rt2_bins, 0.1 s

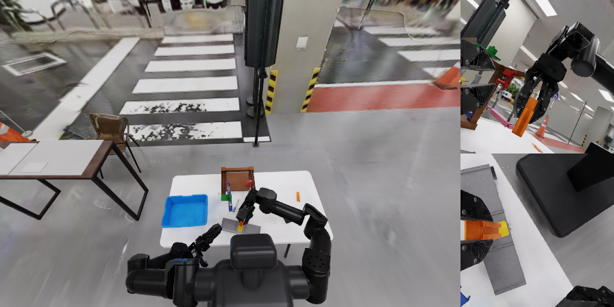R 368 -5 176, -20 21 -96, 53 84 7, 22. L 325 144 207, 63 -74 23, -21 -44 -87, 17. Camera -84 47 1376, 65 1 -76, -2 -100 -3

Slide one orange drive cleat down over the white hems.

0 133 129 120 123 120 138 255 128 128 128 128 128 128 213
